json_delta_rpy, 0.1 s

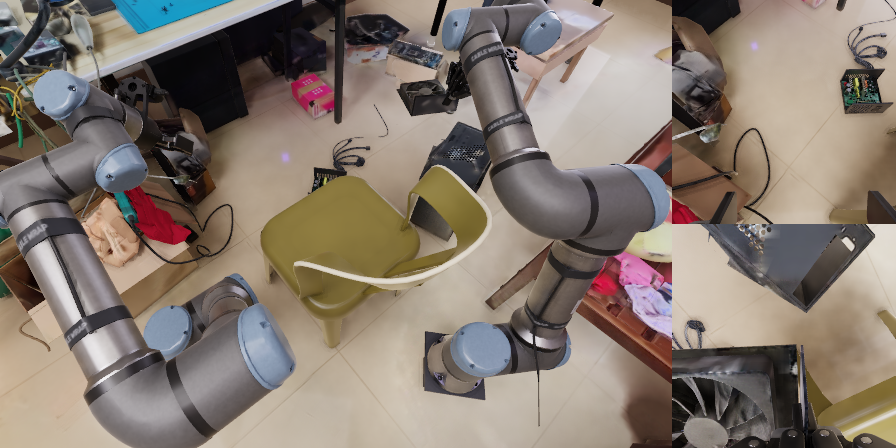R 632 -312 584, -6 29 -96, -98 -19 0, 3. L 383 383 607, 47 -8 -88, -13 -99 2, 87. Camera -187 -35 1225, 52 2 -85, 5 -100 1

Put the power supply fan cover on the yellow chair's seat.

{"right": {"grip": 0.00}, "left": {"position": {"x": 24.4, "y": -17.6, "z": 11.9}, "rotation": {"roll": -0.4, "pitch": -1.3, "yaw": -4.3}}}
